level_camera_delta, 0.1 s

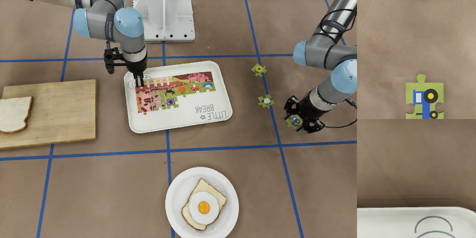R -106 811 513, -1 100 0, -18 0 98, 0. L 458 798 354, 0 100 0, 60 0 -80, 55. Camera 828, 5 91 41, 100 -5 0

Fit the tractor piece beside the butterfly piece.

R500500500500500500501 L510515510500501500501
